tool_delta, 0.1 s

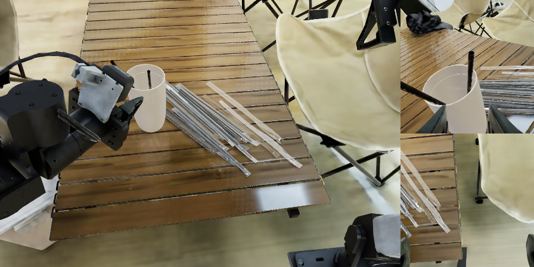R 317 253 385, -6 89 45, 99 2 10, 98. L -110 368 356, 46 21 86, 83 23 -50, 35. Camera 551, 4 80 60, 100 -5 0

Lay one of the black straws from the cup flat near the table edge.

L510498503501504499499
